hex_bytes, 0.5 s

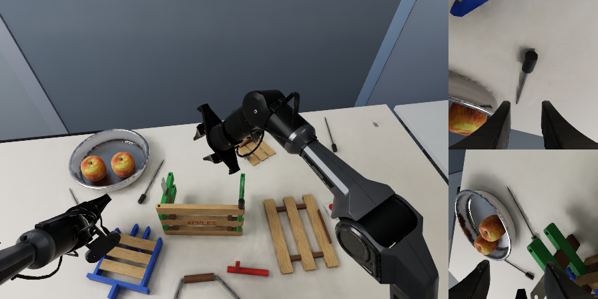R -50 531 460, -54 77 33, 44 59 -67, 43. L -356 668 341, -37 81 46, -70 8 -71, 26. Camera 746, 0 76 65, 100 0 0

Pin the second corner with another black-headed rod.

8008008008008008008F686C81A89682884B957BA3
